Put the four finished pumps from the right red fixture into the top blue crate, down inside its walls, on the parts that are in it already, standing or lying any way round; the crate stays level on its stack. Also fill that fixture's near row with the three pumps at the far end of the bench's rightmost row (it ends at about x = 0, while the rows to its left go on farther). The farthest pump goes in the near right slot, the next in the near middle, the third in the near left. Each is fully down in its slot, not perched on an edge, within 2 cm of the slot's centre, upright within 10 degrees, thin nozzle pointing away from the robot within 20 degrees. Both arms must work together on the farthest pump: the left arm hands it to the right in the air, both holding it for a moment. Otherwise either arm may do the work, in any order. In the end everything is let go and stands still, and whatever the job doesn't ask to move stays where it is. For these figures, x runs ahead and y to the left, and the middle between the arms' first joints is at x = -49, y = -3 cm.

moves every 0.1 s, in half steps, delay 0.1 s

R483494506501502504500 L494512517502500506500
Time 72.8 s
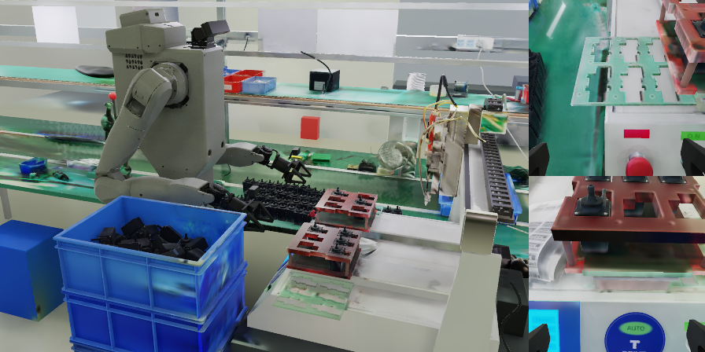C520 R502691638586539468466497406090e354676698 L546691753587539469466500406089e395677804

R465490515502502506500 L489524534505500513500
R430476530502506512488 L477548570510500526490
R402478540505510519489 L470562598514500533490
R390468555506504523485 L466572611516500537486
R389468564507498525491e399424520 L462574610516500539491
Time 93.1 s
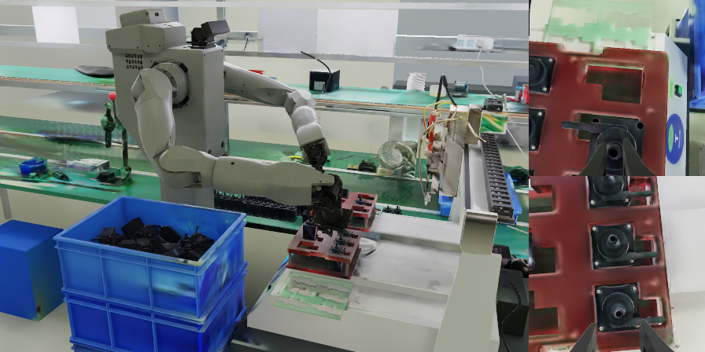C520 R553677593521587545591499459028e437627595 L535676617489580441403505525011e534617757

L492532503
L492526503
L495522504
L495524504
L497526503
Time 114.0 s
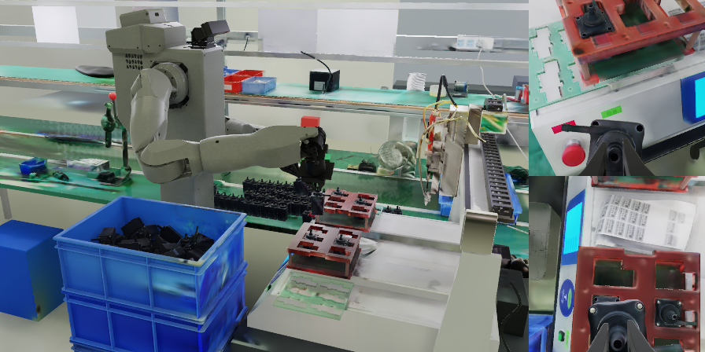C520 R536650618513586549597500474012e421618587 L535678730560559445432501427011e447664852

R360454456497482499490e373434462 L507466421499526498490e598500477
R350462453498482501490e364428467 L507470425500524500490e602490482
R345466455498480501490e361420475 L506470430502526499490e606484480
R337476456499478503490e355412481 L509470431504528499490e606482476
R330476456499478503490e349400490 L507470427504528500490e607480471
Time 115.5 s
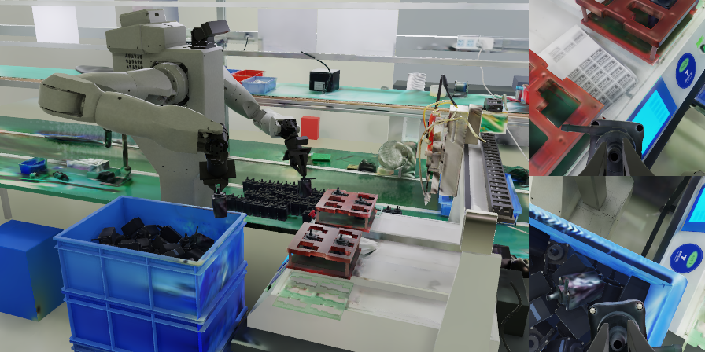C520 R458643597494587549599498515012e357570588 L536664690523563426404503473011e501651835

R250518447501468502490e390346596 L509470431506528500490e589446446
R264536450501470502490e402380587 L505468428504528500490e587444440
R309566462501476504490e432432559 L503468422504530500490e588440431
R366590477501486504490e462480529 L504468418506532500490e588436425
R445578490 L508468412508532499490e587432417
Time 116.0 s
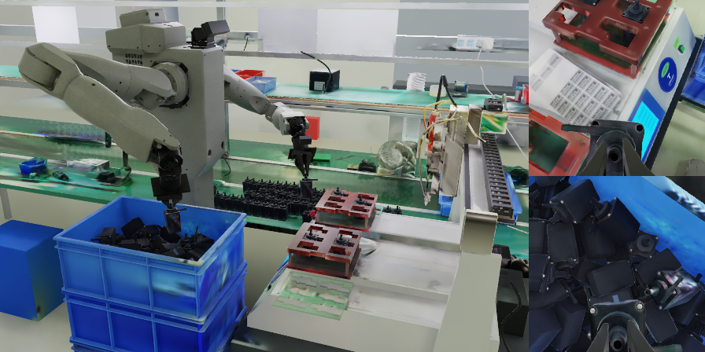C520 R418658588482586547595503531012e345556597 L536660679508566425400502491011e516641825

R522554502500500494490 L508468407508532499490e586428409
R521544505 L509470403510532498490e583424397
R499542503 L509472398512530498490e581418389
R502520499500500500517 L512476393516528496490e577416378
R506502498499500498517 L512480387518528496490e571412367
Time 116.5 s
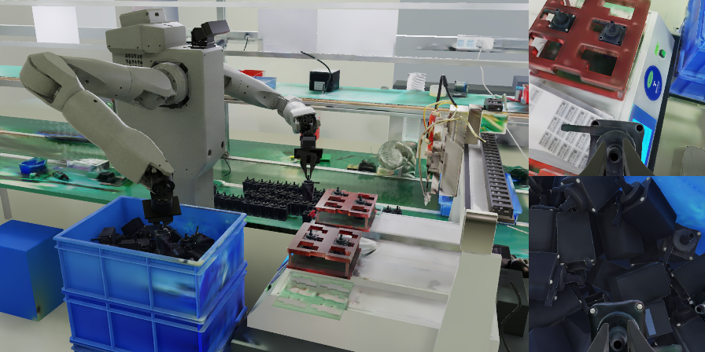C520 R421669589484586548595500531014e345560595 L537657663494571430400501509011e529629808

R502480499500500500514 L512486383519524495490e562410356
R502460499 L511492379521522494490e553410348
R515434499500502500500 L510504383521518494490e538420354
R522418501498504501500 L509514390519514493490e523432361
R562442505497510499500 L505522415513510495490e513450395
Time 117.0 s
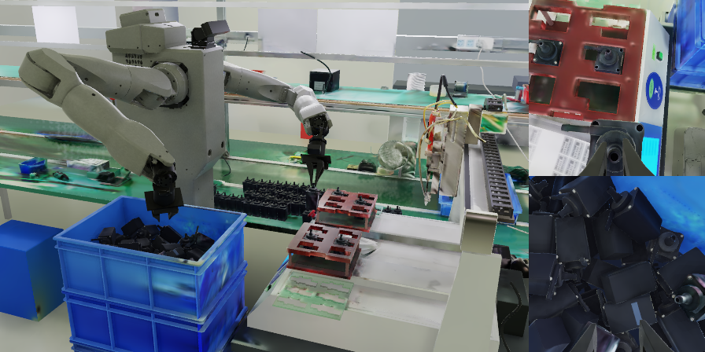C520 R426657589486587548595499530028e346560595 L540658642487580441403501523011e538616785

R590472512498516501500 L501528440508506497490e505468428
R615496524503516501500 L499522468
R625504526504516500500 L501520487
R629506525502516499500 L504520492
R625504522502516499500 L501524491
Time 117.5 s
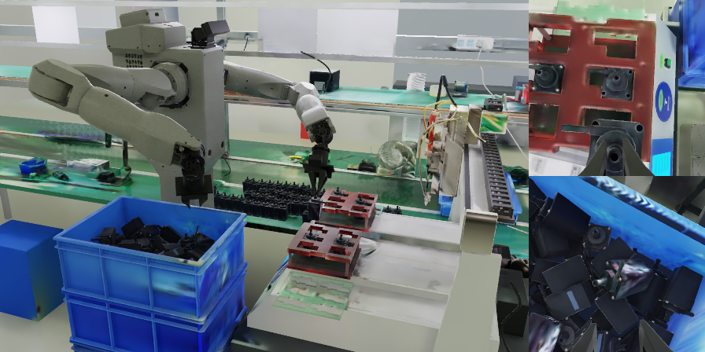C520 R453653592494587548599499514028e356569589 L541662633487582444403502525011e539611772

R629502525502516499500 L495518493e502486489
R630502524503518501500 L492512496e504482492
R639500523502518499500 L499506503
R645502523502520499500e603608479 L504496499
R654506524502520499500e615614488
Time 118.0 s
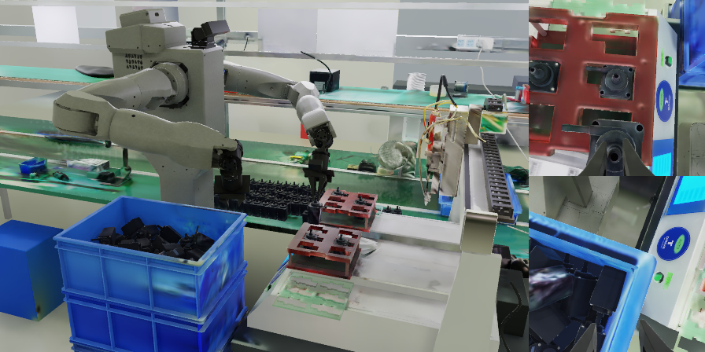C520 R483653596501587549600500498028e376591582 L540665632486582444403501526011e539610771

R661510526502522499500e626618494
R670518527502524499500e637618503
R681522529502526499500e652614512
R690526530504528499500e661608520
R701528530504528499500e670598529 Le504488499
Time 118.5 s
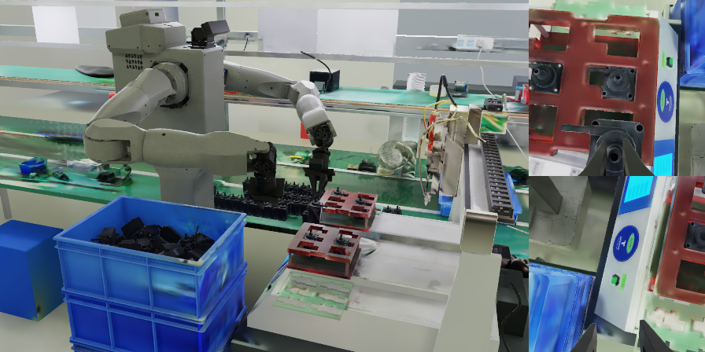C520 R507657598508587548599500485028e395607581 L540664632486582444403502526011e539609771

R707530530502530499500e680588538 Le504488499
R712534533502530499500e686578547
R718534535502530499500e691568555 L502496499
R722536535502530499500e694556565
R699550537502528499500e676550567
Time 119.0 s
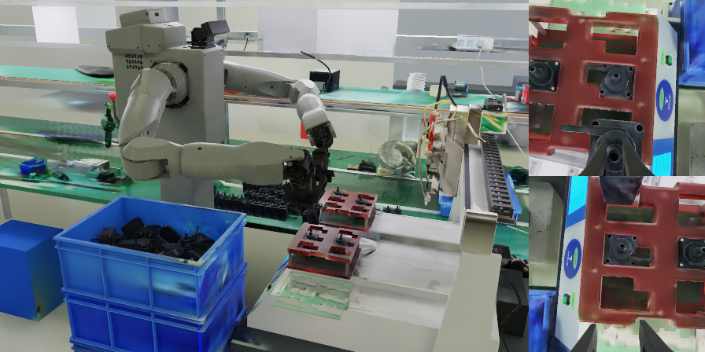C520 R535663600515587547595500469028e419619587 L540665633486582445403501526011e540608771

R677564539502524499500e655546569
R630566540500516500500e617538557
R586564537500510500500e578532544
R543544529e540520528
R512522515
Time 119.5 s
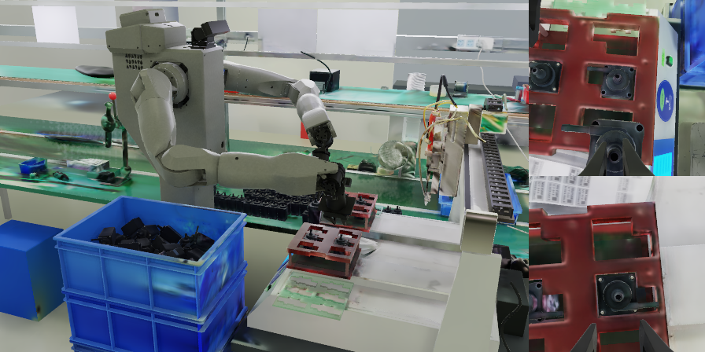C520 R559675608521587545592498460028e439626595 L540665632486582445403501526011e540608771

R500512496
R498514494
R498508501
R497504499
hold
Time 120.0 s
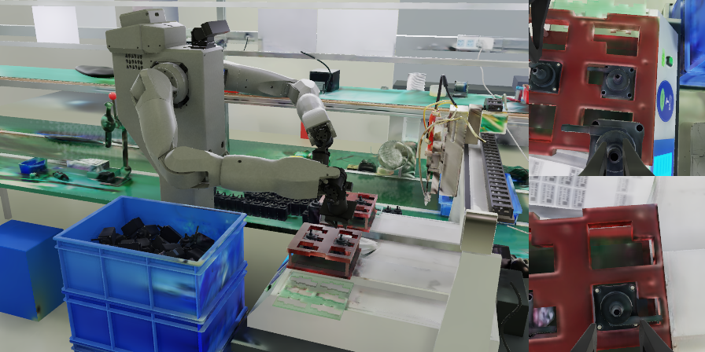C520 R559677607521587545591499459028e440628597 L540665632486582445403501526011e540608770

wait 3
L499506498
L498512494
L497516492499502498490
L495520493
L494520496
L497520497
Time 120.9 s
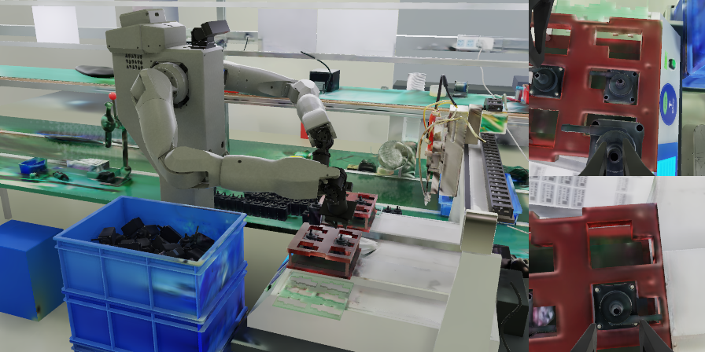C520 R559677607521587545591499459028e440628597 L541666631487582444403502526011e539608769

L496520495
L497522492
L496524495
L493524498
L494524502
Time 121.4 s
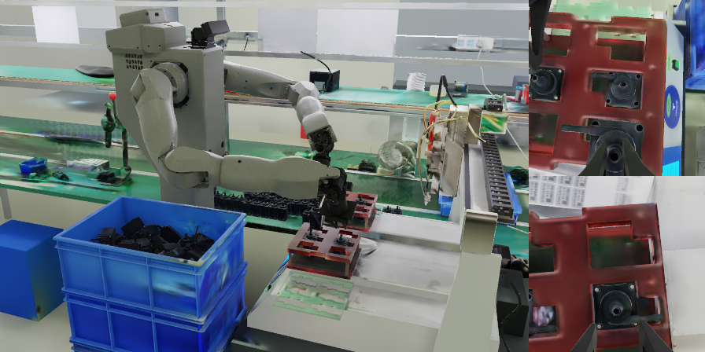C520 R559677607521587545591499459028e440628597 L541669629487581444404503526011e539610768

L497526503e492526501
L498524501e492526501
L494524500
L496518500
L497512497
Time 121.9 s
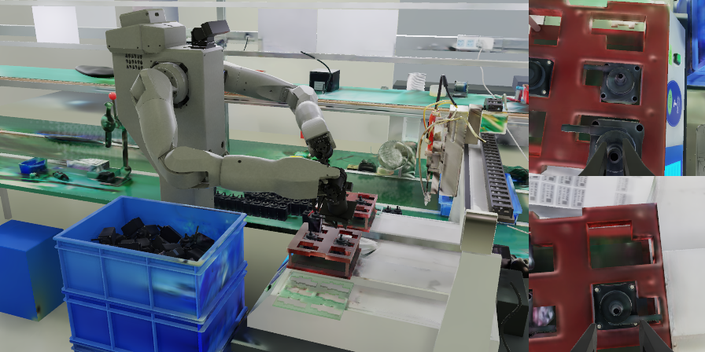C520 R559677607521587545591499459028e440628597 L540674630487582444404502526011e537614768

L497514499
L496518500
L496522500
L496524500
L496524501e491524499
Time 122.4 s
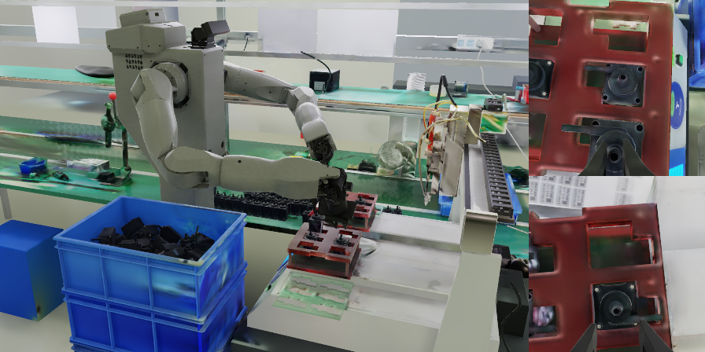C520 R559677607521587545591499459028e440628597 L541676629487581444403502526011e537615767

L496524501e491526499
L496524501
L496518500
L499512496
L497512497
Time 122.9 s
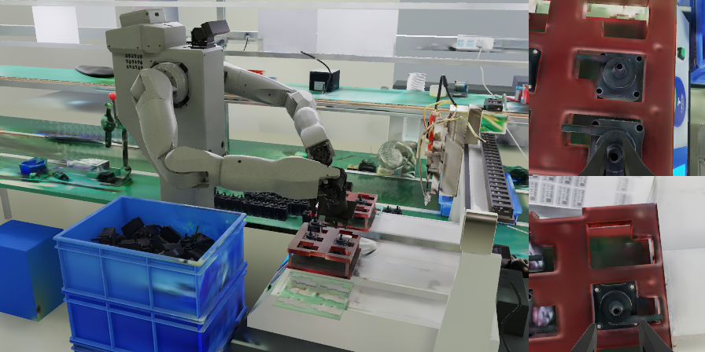C520 R559677607521587545591499459028e440628597 L541681630487582444404502526011e535619767

L497516499
L496520500
L497520499
L498522501e489524500
L498524501e489526500
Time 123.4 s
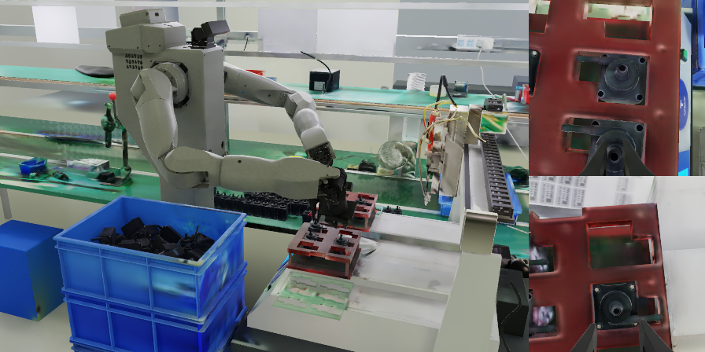C520 R559677607521587545591499459028e440628597 L541684629487582444404503527011e535620767

L496524501
L498518501
L498520501
L500500500
L500500500
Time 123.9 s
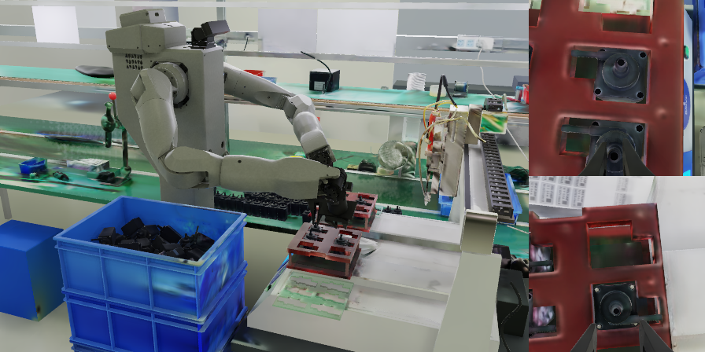C520 R559677607521587545591499459028e440628597 L540686629486581444404502527011e534623766

hold
hold
L500504500500500500518
L500504500500500500518
L498504501500500500515
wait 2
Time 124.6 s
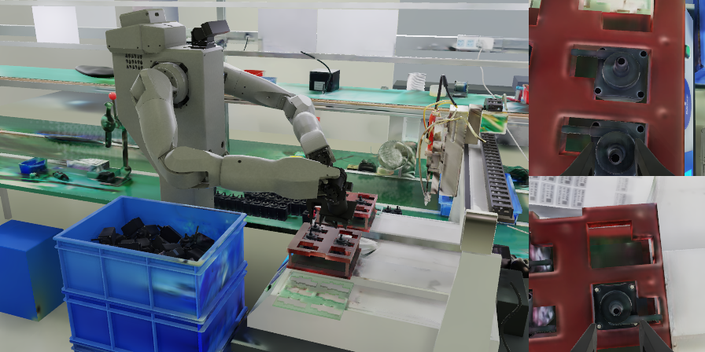C520 R559677607521587545591499459028e440628597 L540687630486582444404502527027e534623766

hold
hold
L502480506
L504464511
L500438528494498502500
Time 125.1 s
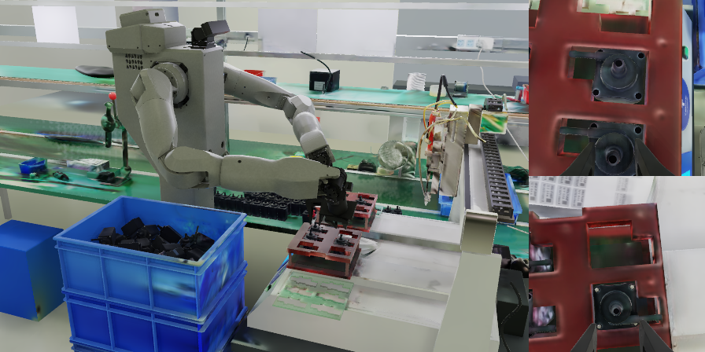C520 R559677607521587545591499459028e440628597 L539685630486581444404502527027e534623770

L504420545488496502500
L500432564479492506500
L496456576475488507500
L483480587474484510500
L472494591476482511500
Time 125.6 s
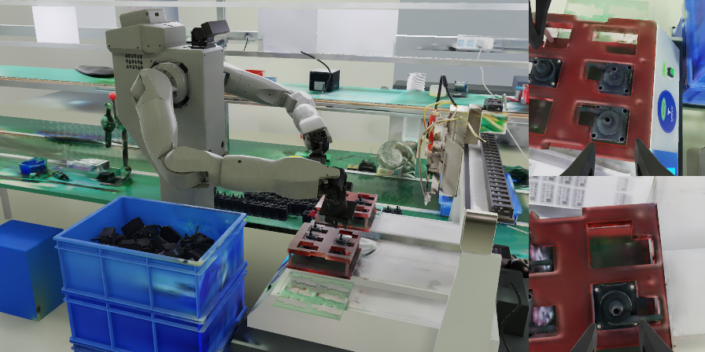C520 R559677607521587545591499459028e440628597 L538667642489569428402504519027e534625790

L472496591476480509500
L476492590477476508500
L481498592483470506500
L479504593488468507500
L477510594491464505500
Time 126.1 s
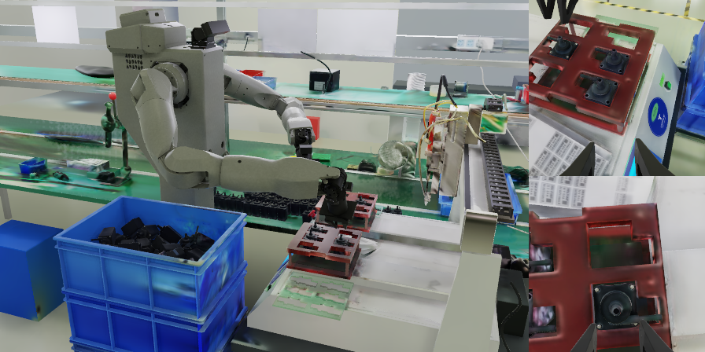C520 R559677607521587545591499459028e440628597 L534663663505553416400501494027e523635817

L481514592495460504500
L480518590498458505500
L481518588500458506500e431538566
L481520586502458506500e430538558
L483520587501454504500e432534553
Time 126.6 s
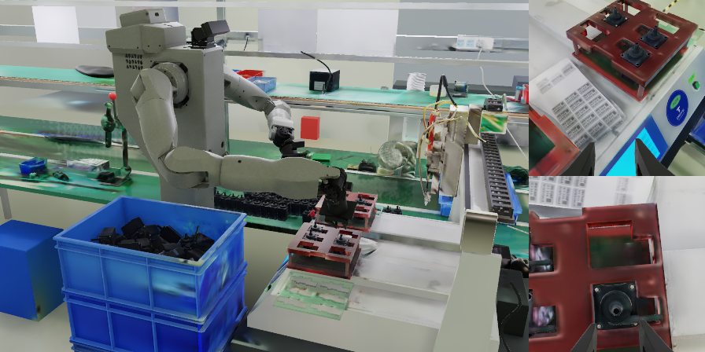C520 R559677607521587545591499459028e440628597 L534664683537551422409501458027e509643834

L475524582502458506500e438528546
L476524575502464506500
L485516557500474504500
L489510547500478504500
L496506540501478502500e458524513
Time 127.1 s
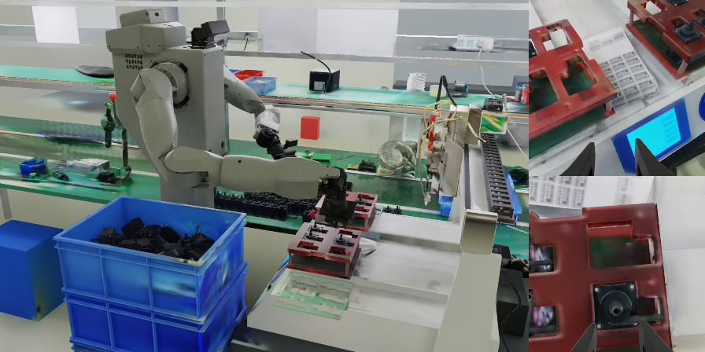C520 R559677607521587545591499459028e440628597 L531667699557552437426499432027e497648842

L493506534501482502500e454530508
L486516533501484504500
L481518530501484504500
L490510531501484502500
L494504530499484503500e425550500
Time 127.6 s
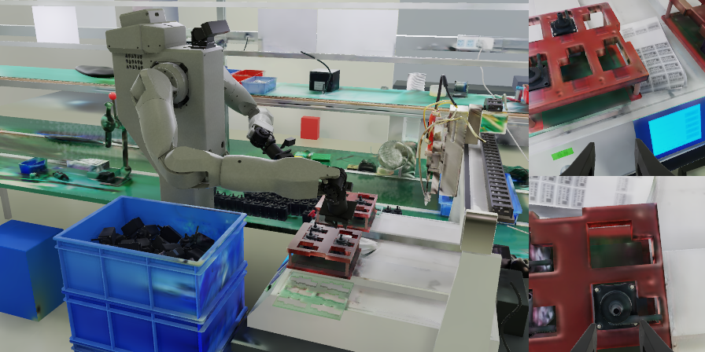C520 R559677607521587545591499459028e440628597 L530669708566553448438499421027e488654845

L493508532501484502500e387574493
L486520537501482504500e355590483
L480526544500480506500e331596475
L483524553502476506500e321592470
L487526562502472506500e311584467
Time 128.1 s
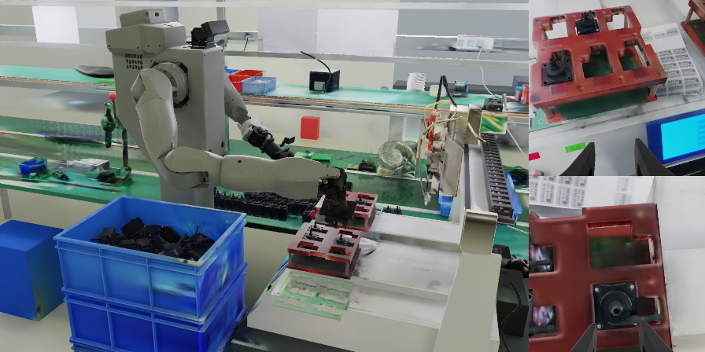C520 R559677607521587545591499459028e440628597 L531668713571552453446499416027e473663843

L485530569503470508500e308576464
L484538585503466509500e301564469
L485544597503464509500e300550471
L486550612504462511500e305534480
L485556621504460511500e309522485
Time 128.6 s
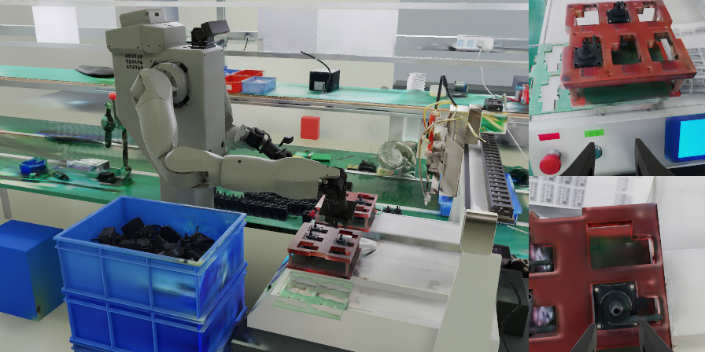C520 R559677607521587545591499459028e440628597 L531671722577553464458499409027e451672840

L485568640505460513500e312502499
L486578654506462515500e318488510
L489596668509468518500e329468529
L494608679509474520500e344452545
L496624685510484522500e369434567
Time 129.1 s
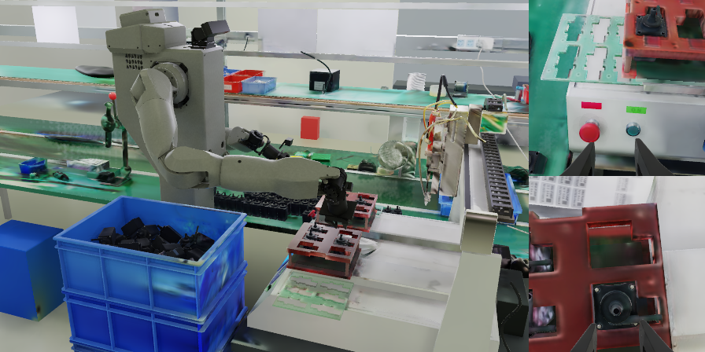C520 R559677607521587545591499459028e440628597 L531680742578558478474498403027e428671842

L499634688509494524500e400418586
L506644683509502524507e435410601
L513648674509510524507e471404607
L527652650509518520520e511416600
L537644618509522514517e544436578
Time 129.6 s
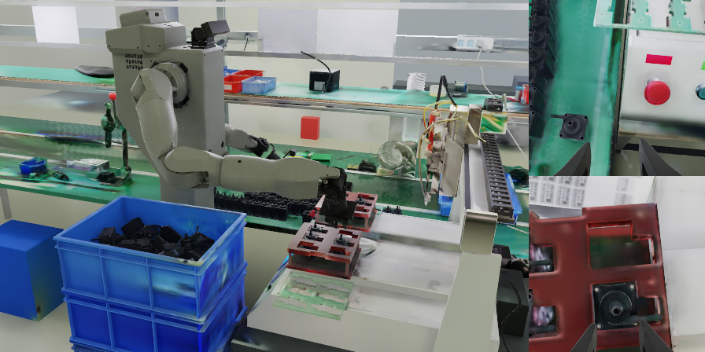C520 R559677607521587545591499459028e440628597 L535706772569569477471498404039e418660854

L539618565507516508516
L540586528505510502509
L530556493500506500505
L516544490
L509528490
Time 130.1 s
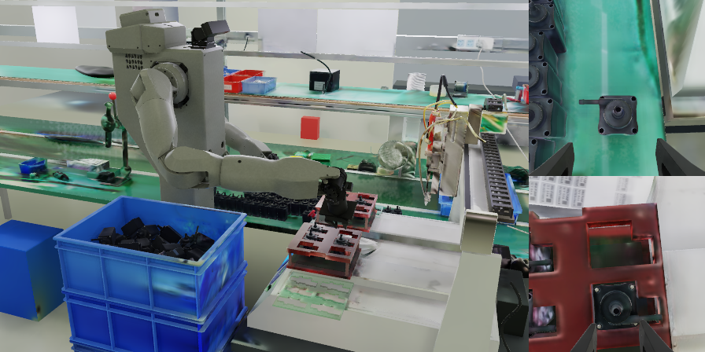C520 R559677607521587545591499459028e440628597 L543727782564572475463501407055e426656861

L504522488
L500520489
L500520489
L498514490
L496508489
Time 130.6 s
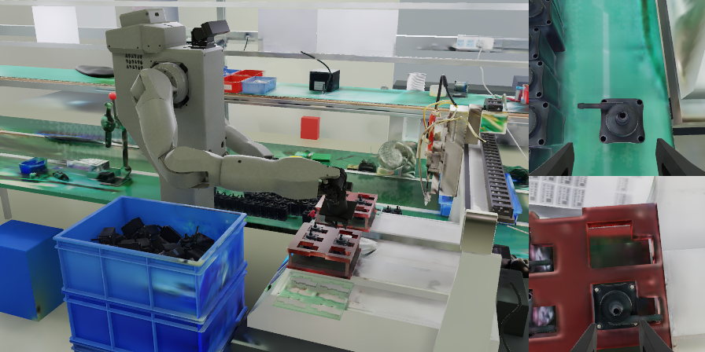C520 R559677607521587545591499459028e440628597 L544731781564572475463501407055e428657859

L494504489
L494504489
L494504489
L495504491
L498502494
hold
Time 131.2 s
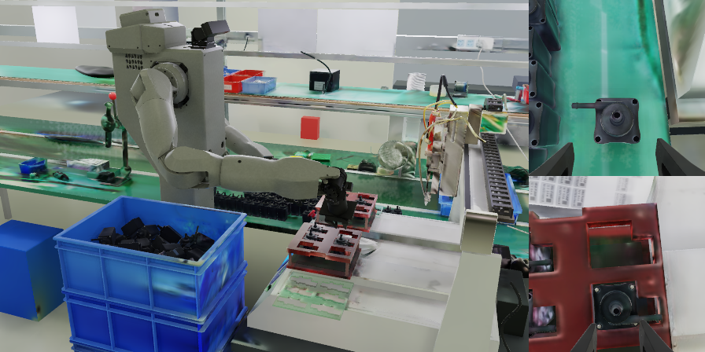C520 R559677607521587545591499459028e440628597 L544731780564572474463500407055e428658858

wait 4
R501518504 L503518497
R503536508 L509536495
R502546510500500500495 L515550494
R502548516501498502495 L521554492
R502534512 L521546494
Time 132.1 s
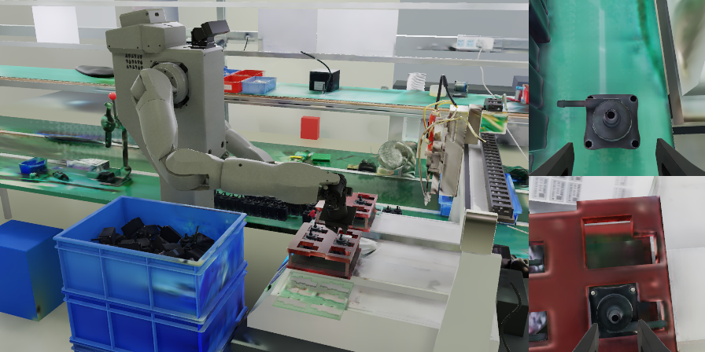C520 R559684608521587545591499459023e440630598 L546741779564573474462500407055e430661855

R503520508 L518538496
R503508503 L512524498
L509516497
R501502502500500500478 L506506498
R501500502500500500478
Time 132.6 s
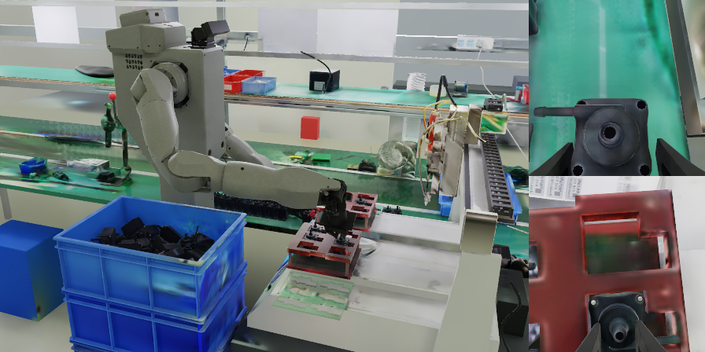C520 R559687609521587545591499459011e441631599 L548747778564573474463500407055e432664852

R501502502500500500490
R501502502500500500490
R501500502500500500490
L501498502499500498473
L501498502499500498473
L498500501500500500485
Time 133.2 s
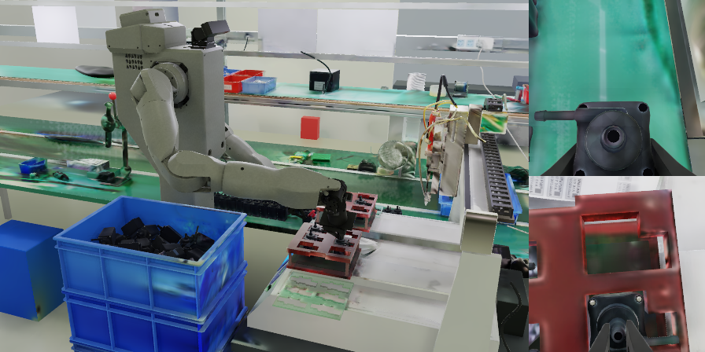C520 R559687609521587545591499459011e441631599 L548747777564572474462500407042e432665852

L501500502500500500487
L501502502500500500487
L501500502500500500487
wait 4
R500482500 L500482500
R500466500 L500464500
R501446497 L503440501
R500430500 L507428508
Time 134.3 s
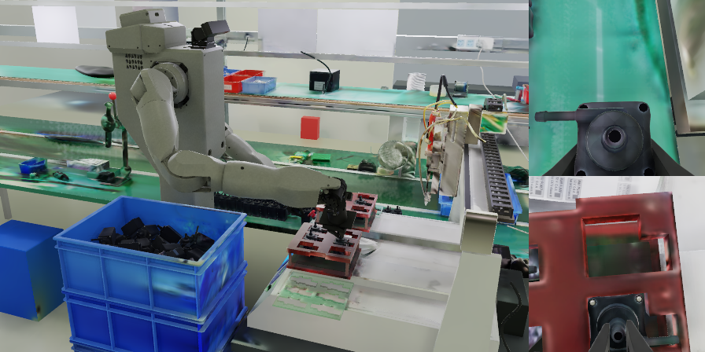C520 R559685609520587544591499459011e441630598 L547742777563573473462499408042e431663853

R500416500 L508418505
R501416497 L503416503498500494490
R497402497 L499400492496502489490
R492384495 L494388485495502487490e475480518
R459386492501492497490 L485396448496510489490e485492506
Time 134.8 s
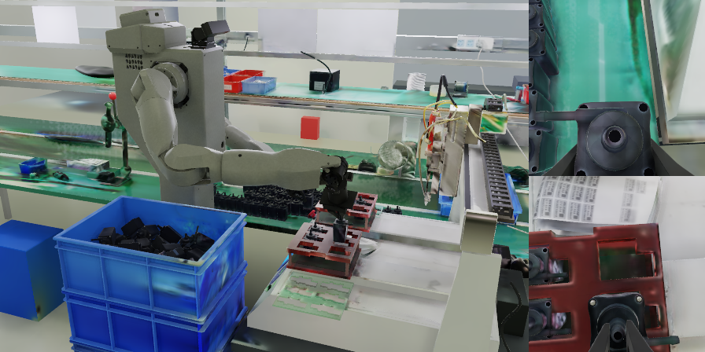C520 R558665611519587546592501460011e437624594 L548719776567568471461499408042e430659858

R430402490499488496490 L478410417494516489490
R393432486499484498490 L472424395495522491490
R377452486498484501490 L472426389495522491490
R368462489499482503490 L480424392495522491490
R369458491499482503490 L484422393496524489490
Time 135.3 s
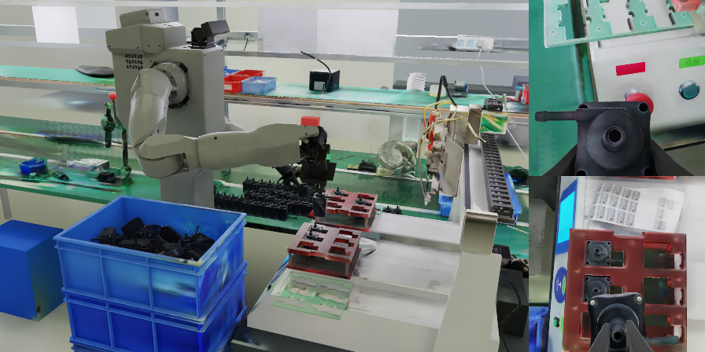C520 R532646611513586549597499475011e418613585 L539700749564562455444498417042e434661856

R371456490498482501490e388438467 L487428394497524491490
R371458490498482501490e386432474 L488434398497526492490e557526470
R364458490498480501490e380428480 L495442406498526494490
R358460491500480500490e372424488 L497448410500524494490
R349470490498478501490e366418496 L499452415500524496490
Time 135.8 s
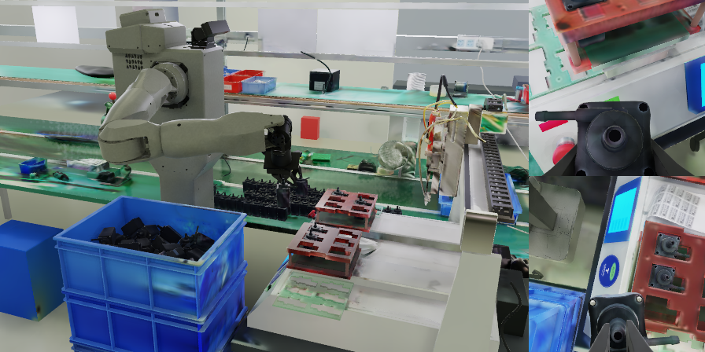C520 R508638611507586550599498489011e396602580 L535689728555561443428500431042e446665851

R339480491498478501490e359410505 L499454417500524496490e588506472
R331488494499476503490e354398513 L503458422500522496490e593500474
R323490495499474503490e350384526 L504464424503524497490
R316492493498474501490e347370537 L509464426504526499490e596496467
R310490493499472498490e344354551 L507466427504524499490e598490464
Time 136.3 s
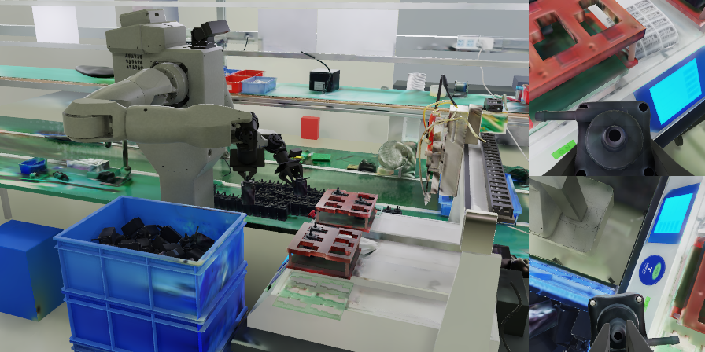C520 R481636610499587550600498504011e374587582 L533682710542561434415501447042e464666843

R292504498499470503490e345342566 L507468427504524499490e598486464
R280508500500468504490e348330579 L505468428504526499490e599482461
R273510503499466503490e353324593 L508468429503526497490e598478460
R265514504501466502490e358320606 L509468431503524497490e597474458
R282546504501468502490e381350595 L509470431506524498490e594472455
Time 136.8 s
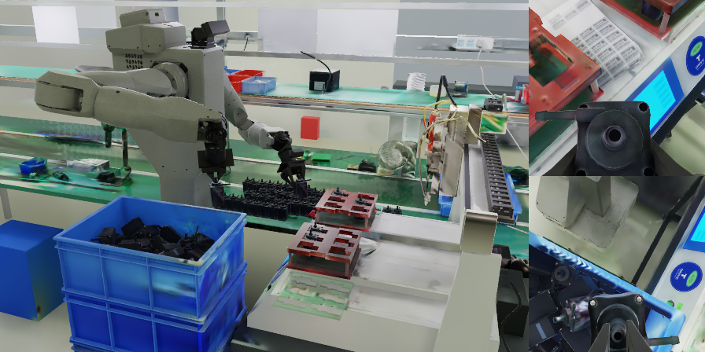C520 R456638609492587548598498519011e355569589 L532678695529563428407501464042e483664835

R300578506501472504490e406382581 L509470431504524499490e593468451
R342604505501478504490e444428550 L508468429504524499490e592466449
R392616508502488506490e479474518 L505468428504524499490e593462445
R455588504502498506490 L505468426504526499490e592458443
R515558505 L507466425504526499490e590454439
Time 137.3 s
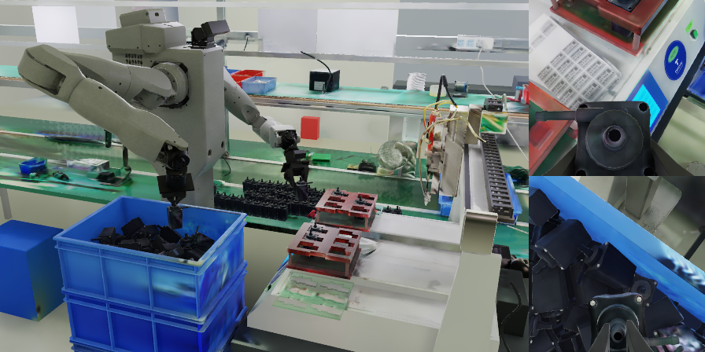C520 R429661610484587547595501531011e345558596 L532675682515567427402501481042e500657826

R509546501 L507466421504526499490e590450433
R497542499 L506466417504526499490e588446427
R502520499500500500518 L505464411504528499490e587442419
R502504499498500501518 L503462405504530499490e587436412
R502478499500500500515 L504460396504530499490e585432401
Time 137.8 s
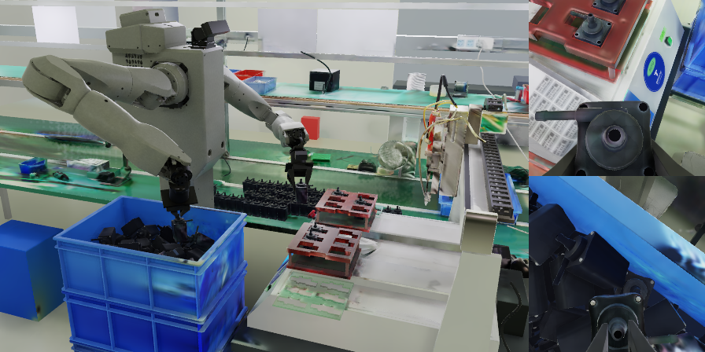C520 R431669610485587547595499531026e347562594 L531671667501570428400500499042e516648813

R499458498 L503462388504530499490e581428389
R513434495500504500500 L503462375502530499490e575428374
R525420493501506502500 L502462367502530499490e567426364
R571440491508514499500 L501464359501528497490e555430354
R601472491512522498500e548542463 L501468357500526496490e541434351
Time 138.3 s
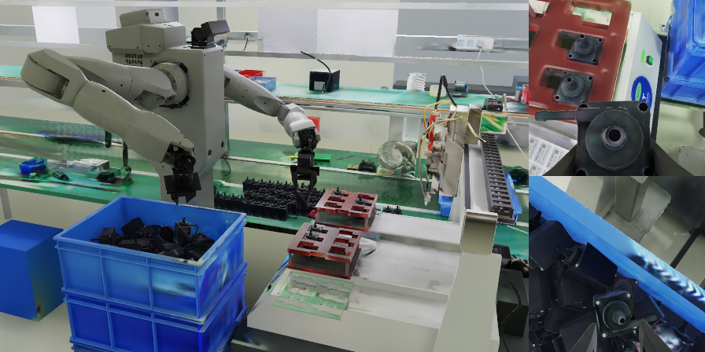C520 R437653609487585551597499526028e349561593 L531667645485572432402498519042e528636791

R618498491515524499500e566568452 L500474355500522496490e524444351
R571506502511512502500 L498480403499512496490e515460401
R575510500513514501500 L496486403499510498490e505464402
R604502494515522501500 L496494408500510500490
R639496489516528498500 L504494401499508498490
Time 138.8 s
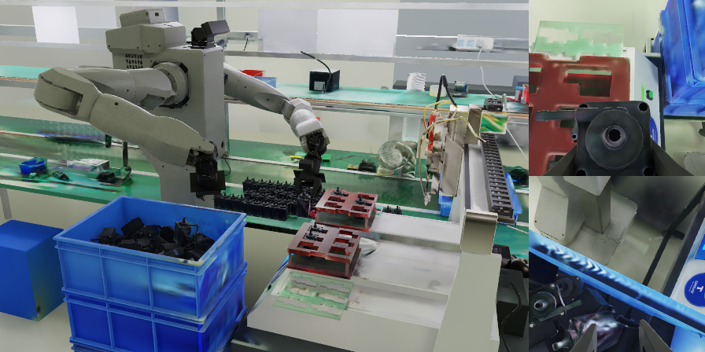C520 R465653606500578562600496505028e362577585 L532665619477572434405498531042e531626765

R644496496519526499500 L492490420499508498490
R647492495521528499500e590606478 L489490440
R653480488520530497500e594604484 L493494470
R658466482520530497500e598602489 L501500491
R654454479522530496500e600594495 L507504502
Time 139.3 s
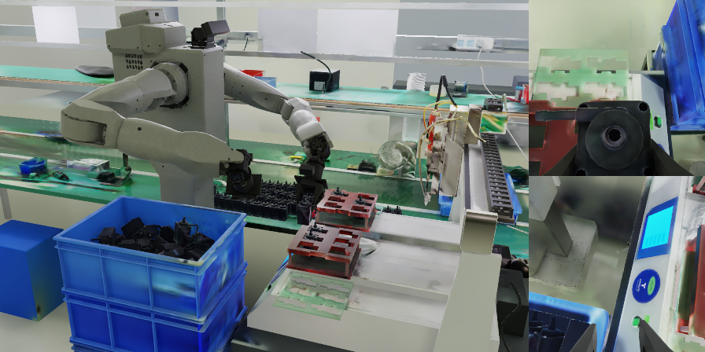C520 R493648604515570569599493485028e379595581 L529663609475572435406499534042e530623752

R642460475524530502500e603588501 L505502502
R635444474523528500494e599572504 Le507484502
R628424472520524497494e596554505 Le509482501
R601444486513518495500 L504494499
R573480507509512497500 L503494497
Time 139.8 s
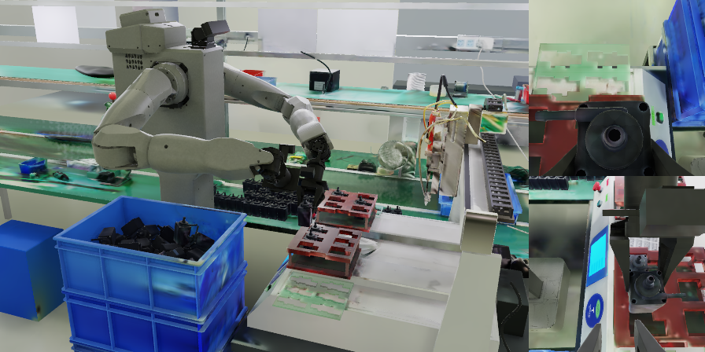C520 R522637598531559575593498463021e397610581 L530665609476573436406499534042e530622752

R537514520504504499500
R520532520 L497498497
R507526519
R503516514
R502512510 Le507484502
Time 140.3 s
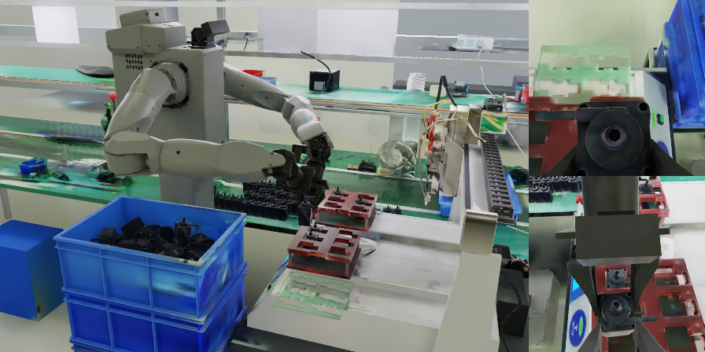C520 R527642602533557575592499461021e403614583 L530664609476572435406499534042e531621752

R503514509 Le507482502
R503508508
R500504504
L499504503
L498504501
